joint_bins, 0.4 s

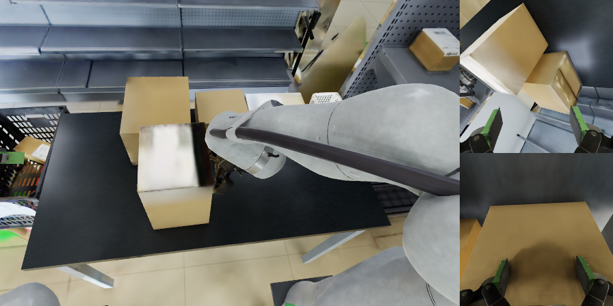R joints 21 -3 8 -150 56 149 70, 378 -64 136, -1 46 -89, -100 -3 0, 88. L joints 28 -42 5 -153 -42 102 -111, 342 352 360, 30 -64 -71, 47 75 -47, 88. Camera -2 -11 862, 54 -15 -83, -13 -99 10

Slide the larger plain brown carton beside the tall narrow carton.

143 140 144 139 138 152 161 255 143 126 138 124 134 112 107 255
